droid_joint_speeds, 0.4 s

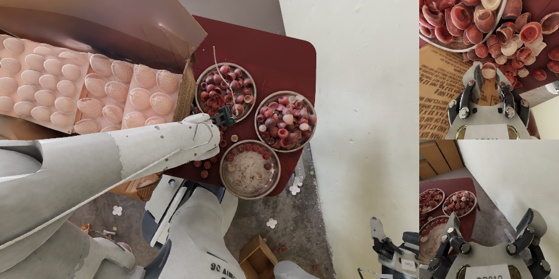R joints -80 -58 121 -130 -35 -8 79, 456 -350 297, 92 25 -29, 25 -97 -2, 126. L joints 140 63 -115 -110 -31 9 -43, 396 249 82, 11 13 -99, -63 -76 -17, 28. Camera 389 200 704, -3 -2 -100, 53 -85 0

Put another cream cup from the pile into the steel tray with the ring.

[0.00, 0.00, 0.00, 0.00, 0.00, 0.00, 0.00, 0.00, 0.00, 0.04, -0.04, -0.03, 0.04, -0.03, 0.02, 0.82]
